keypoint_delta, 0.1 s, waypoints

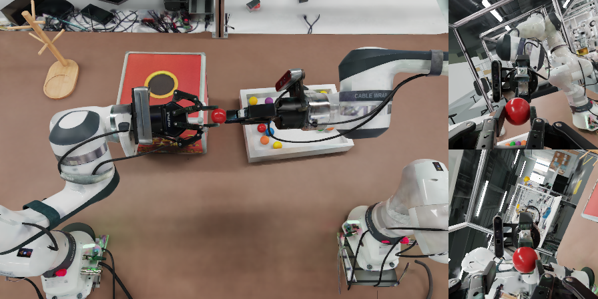R 21 543 306, -99 -3 -10, -7 93 35, 53. L -15 554 313, 99 0 11, 10 34 -93, 34. Camera 1027, 2 92 38, 100 -2 0

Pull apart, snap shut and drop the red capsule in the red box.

R492504505498511504503504499 L500499501496490530503513467
